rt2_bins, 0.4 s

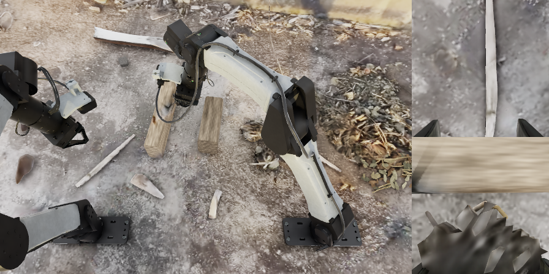R 380 64 109, 15 26 -95, 98 -14 11, 66. L 213 329 163, 17 -15 -97, -64 -77 1, 47. Camera -80 -6 711, 46 1 -89, 1 -100 -1

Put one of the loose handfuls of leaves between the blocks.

0 127 127 97 122 136 129 97 128 128 128 128 128 128 135
